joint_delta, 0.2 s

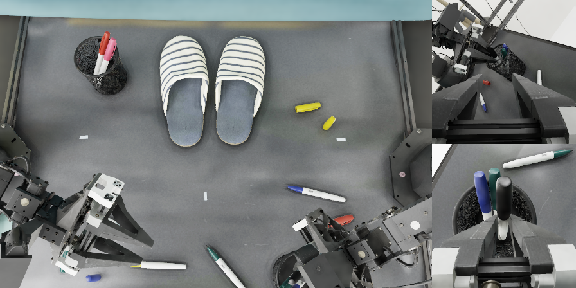R joints 31 -12 48 1 19 -1, -182 -161 104, -29 48 -83, 86 51 -1, 10. L joints -20 -20 52 15 -18 29, -153 88 236, -40 -88 -26, -60 47 -64, 31. Camera -159 -21 784, 28 1 -96, 2 -100 -1

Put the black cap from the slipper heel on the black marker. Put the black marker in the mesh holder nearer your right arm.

R499500501504501494490 L500500500504502495501
